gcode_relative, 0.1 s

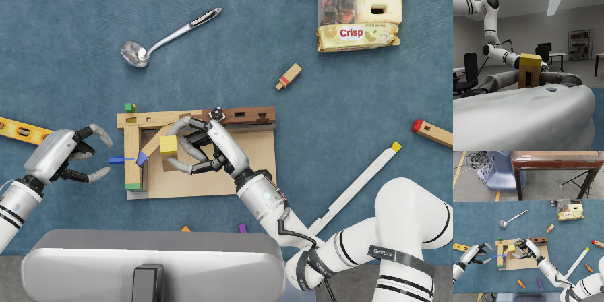R 356 57 304, -11 98 17, 99 12 -9, 28, tips 4 98 118, -9 123 147, -17 78 93, -35 75 87, -51 83 81. L 354 187 229, -2 -92 -39, 100 -4 5, 38, tips -1 88 123, 19 121 151, 18 81 75, 34 84 74, 51 87 68. Camera 226 -42 1136, 15 0 -99, 0 -100 0

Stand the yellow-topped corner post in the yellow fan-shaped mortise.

T1 G91 G1 X-0.4 Y-0.3 Z-11.5 A-0.2 B-0.1 C0.1 S0.0
T2 G91 G1 X-0.9 Y-7.7 Z0.4 A-1.9 B1.1 C0.9 S44.2
